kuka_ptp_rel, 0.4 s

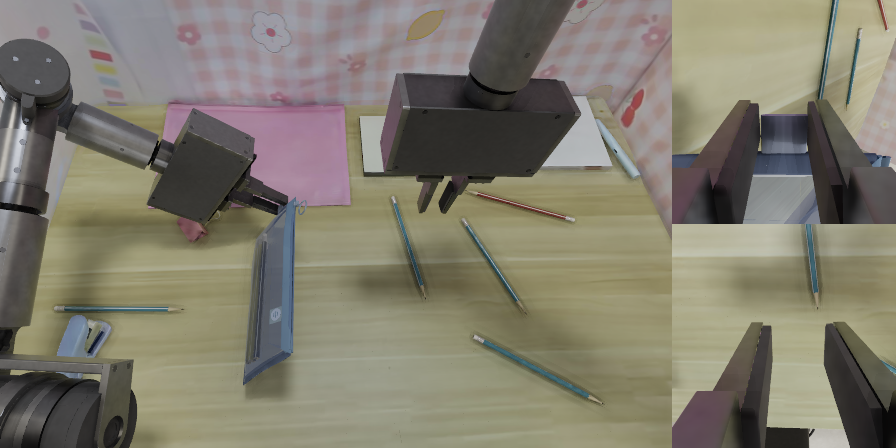R joints 11 98 133 60 -44 57 47, 459 -51 195, -5 6 -100, 0 -100 -6, 19. L joints -121 -99 91 -77 -48 102 -25, 533 148 85, -7 -81 -58, 14 -58 80, 17. Camera 212 81 586, 49 -4 -87, -4 -100 2

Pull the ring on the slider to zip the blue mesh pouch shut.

R: PTP_REL {A1 2.78, A2 -1.09, A3 -0.83, A4 4.35, A5 -2.69, A6 -1.11, A7 3.07}
R: GRIP(18.2)
L: GRIP(0.0)
